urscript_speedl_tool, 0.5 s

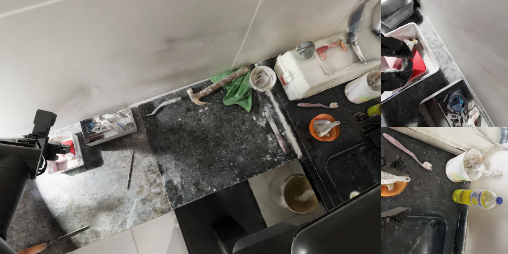R 658 741 177, 46 85 27, 50 0 -87, 60. L -484 830 106, -16 97 19, 97 19 -17, 22. Camera 894, 2 97 22, 100 -2 0

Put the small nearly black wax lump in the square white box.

speedl(in_tool([0.000, 0.000, 0.000, 0.00, 0.00, 0.00]), a=5) # right
rq_move(105) # right
speedl(in_tool([-0.002, -0.001, 0.002, 0.00, 0.00, 0.00]), a=5) # left
rq_move(167) # left
